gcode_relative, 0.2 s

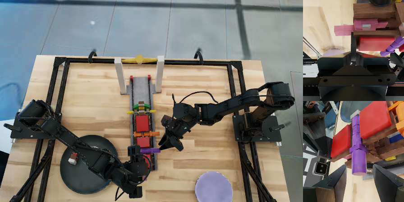R -100 -60 108, -55 69 -47, 69 5 -72, 31. L -201 -1 114, 9 -70 -71, 100 8 5, 8. Camera -307 -1 1037, 40 -1 -92, 1 -100 2

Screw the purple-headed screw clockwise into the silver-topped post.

T1 G91 G1 X3.0 Y-2.6 Z1.8 A0.0 B0.0 C0.0 S31.1
T2 G91 G1 X0.2 Y0.0 Z-2.1 A0.0 B-1.2 C0.0 S0.0
